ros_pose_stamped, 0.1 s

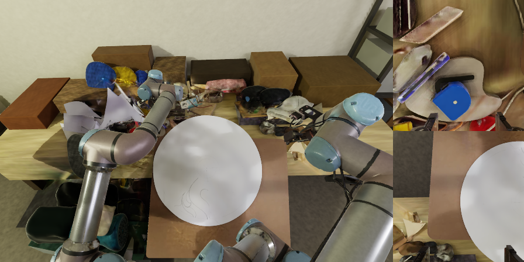R 375 -368 728, 46 2 -89, 1 100 3, 88. L 823 298 455, -8 22 -97, -100 2 9, 69. Camera -117 -4 1304, 70 2 -72, 0 -100 -3
right_pose: {position: {x: 0.3746, y: -0.3678, z: 0.7280}, orientation: {x: 0.009, y: 0.972, z: 0.014, w: 0.235}}
right_gripper: {position: 0.0876}
left_pose: {position: {x: 0.8230, y: 0.2979, z: 0.4545}, orientation: {x: -0.690, y: 0.714, z: 0.106, w: 0.047}}
left_gripper: {position: 0.0694}

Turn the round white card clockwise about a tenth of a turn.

left_pose: {position: {x: 0.7974, y: 0.2729, z: 0.5218}, orientation: {x: -0.759, y: 0.647, z: 0.063, w: 0.028}}
left_gripper: {position: 0.0696}
